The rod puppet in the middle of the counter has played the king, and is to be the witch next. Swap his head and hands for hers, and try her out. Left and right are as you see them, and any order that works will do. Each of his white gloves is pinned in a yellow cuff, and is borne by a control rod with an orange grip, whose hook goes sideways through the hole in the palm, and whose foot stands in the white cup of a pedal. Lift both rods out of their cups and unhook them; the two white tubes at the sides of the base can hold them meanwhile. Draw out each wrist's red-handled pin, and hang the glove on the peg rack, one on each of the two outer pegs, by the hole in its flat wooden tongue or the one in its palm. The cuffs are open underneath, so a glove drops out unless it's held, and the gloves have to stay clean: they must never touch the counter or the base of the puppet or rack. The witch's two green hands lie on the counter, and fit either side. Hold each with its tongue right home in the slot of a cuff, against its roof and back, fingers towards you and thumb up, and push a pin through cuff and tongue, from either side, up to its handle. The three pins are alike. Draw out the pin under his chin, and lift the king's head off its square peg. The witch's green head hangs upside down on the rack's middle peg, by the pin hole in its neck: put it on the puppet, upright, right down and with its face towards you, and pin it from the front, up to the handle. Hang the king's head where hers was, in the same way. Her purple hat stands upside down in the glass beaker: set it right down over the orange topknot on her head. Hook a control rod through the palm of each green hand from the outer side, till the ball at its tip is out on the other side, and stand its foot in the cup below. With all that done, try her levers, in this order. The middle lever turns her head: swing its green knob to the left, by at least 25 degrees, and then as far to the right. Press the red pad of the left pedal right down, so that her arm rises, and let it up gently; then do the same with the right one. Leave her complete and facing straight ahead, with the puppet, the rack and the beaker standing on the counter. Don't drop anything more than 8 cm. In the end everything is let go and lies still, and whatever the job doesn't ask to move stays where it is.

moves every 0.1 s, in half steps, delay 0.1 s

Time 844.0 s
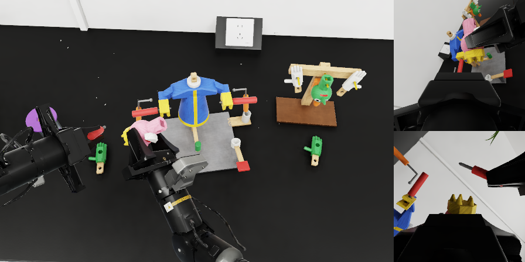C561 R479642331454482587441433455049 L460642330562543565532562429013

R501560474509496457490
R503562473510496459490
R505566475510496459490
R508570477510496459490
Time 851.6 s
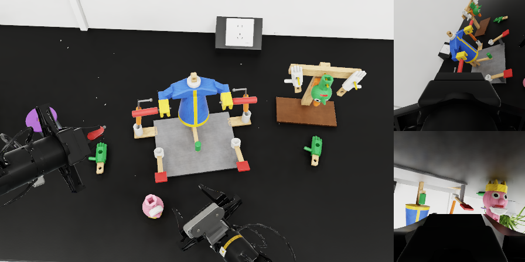C561 R503685312447534578421514440071 L460642330562543565532562429013

R573488556501524512500
R572486554503524512500
R572484554506524513500
R572484552506524513500
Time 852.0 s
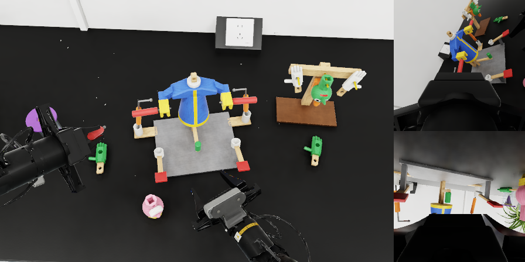C561 R514682321456530584413509451071 L460642330562543565532562429013

R574482552506524513500
R576484554506524513500
R576486554507524513500
R578486552507524513500
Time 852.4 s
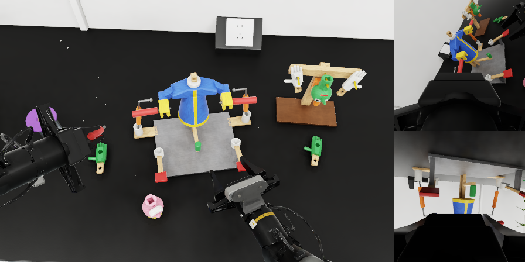C561 R526677330465524591407505463071 L460642330562543565532562429013

R580488548507522513500
R579488546507522513500
R581488543509522513500
R581486541509520511500
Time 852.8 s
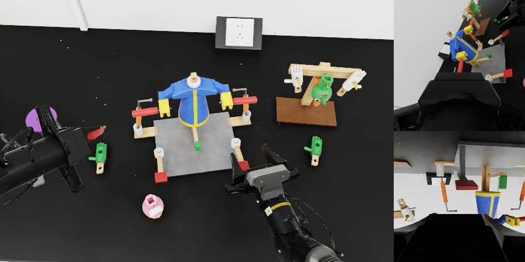C561 R538674337476517595403499475071 L460642330562543565532562429013

R581486539509520511500
R583488537511520511500
R583488537511520511500
R582490533511518509500
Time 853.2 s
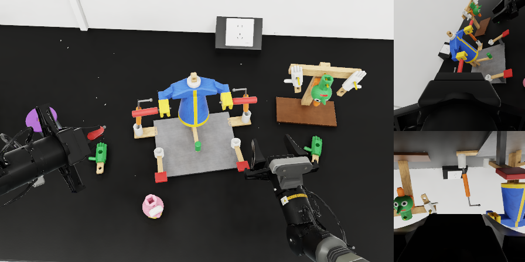C561 R551671344486510599401494487071 L460642330562543565532562429013

R584490533511518509500
R584492533511518509500
R580492531511516507500
R580496533511516505500
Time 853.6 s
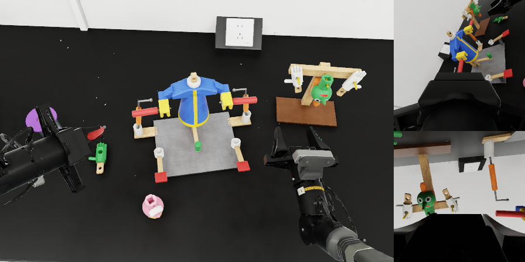C561 R565669349498504600401489498071 L460642330562543565532562429013

R578498536511516505500
R572500534509514505500
R551500523506508503500
R539502524504506502500
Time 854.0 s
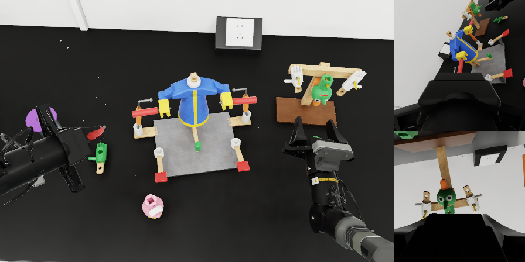C561 R577669355507500600401486507071 L460642330562543565532562429013

R529504527504504502500
R525506529
R523506526502502502500
R518506520
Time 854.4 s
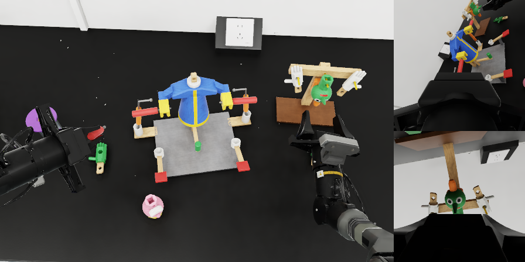C561 R582670359510498599402484510071 L460642330562543565532562429013

R514504515
R509506513498500500500
R508506515
R506506517
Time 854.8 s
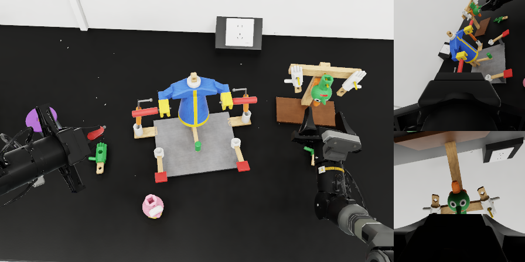C561 R583670362511497599402483510071 L460642330562543565532562429013

R508506517
R507504513496500500500
R507502507
R504502504
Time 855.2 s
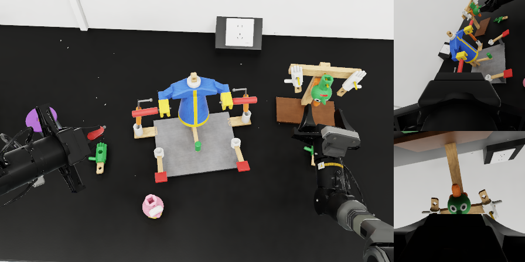C561 R584671364511498599402483511071 L460642330562543565532562429013

R504500502
R504498502
R504498502
hold
